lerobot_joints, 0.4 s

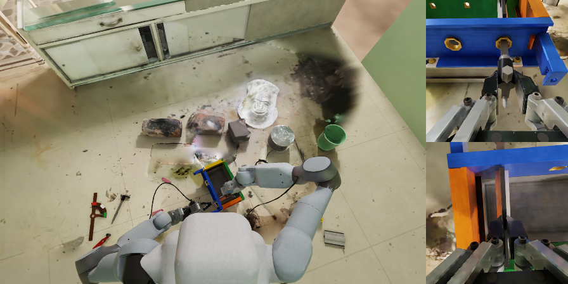R joints 17 55 -100 98 28 -21 -31, 319 -98 146, -10 21 -97, 91 42 -1, 5. L joints 70 -44 21 -92 -15 -9 15, 265 20 117, 36 -78 -50, -91 -42 0, 19. Camera 46 15 1509, 41 -2 -91, 0 -100 2
{"right_j1.pos": 17.4, "right_j2.pos": 55.1, "right_j3.pos": -100.2, "right_j4.pos": 97.7, "right_j5.pos": 27.7, "right_j6.pos": -21.2, "right_j7.pos": -30.9, "right_grip.pos": 5, "left_j1.pos": 70.5, "left_j2.pos": -44.4, "left_j3.pos": 20.7, "left_j4.pos": -91.7, "left_j5.pos": -14.8, "left_j6.pos": -8.7, "left_j7.pos": 15.2, "left_grip.pos": 19}

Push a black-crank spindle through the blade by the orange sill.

{"right_j1.pos": 17.4, "right_j2.pos": 55.1, "right_j3.pos": -100.2, "right_j4.pos": 97.8, "right_j5.pos": 27.7, "right_j6.pos": -21.2, "right_j7.pos": -30.8, "right_grip.pos": 3, "left_j1.pos": 69.2, "left_j2.pos": -46.4, "left_j3.pos": 21.2, "left_j4.pos": -91.5, "left_j5.pos": -14.1, "left_j6.pos": -6.8, "left_j7.pos": 15.1, "left_grip.pos": 5}
